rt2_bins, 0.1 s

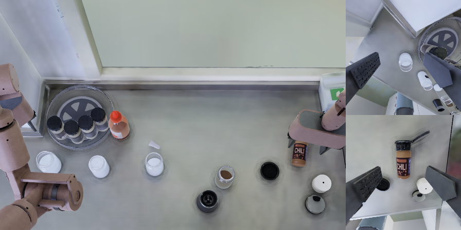R 438 -366 87, 1 1 -100, -21 -98 -1, 82. L 430 429 162, 2 3 -100, 68 -73 -1, 82. Camera 65 11 1230, 38 0 -93, 1 -100 0

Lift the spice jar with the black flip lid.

0 127 128 124 128 128 128 30 128 128 128 128 128 128 0
